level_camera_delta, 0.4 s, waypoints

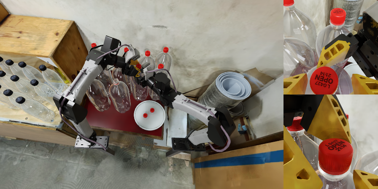R -7 605 486, -63 9 77, 77 -7 64, 49. L -15 571 489, 85 52 14, 19 -5 -98, 52. Camera 913, 1 87 49, 100 -1 0

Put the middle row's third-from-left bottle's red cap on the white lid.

R499504499498498498499 L502492503504521499496
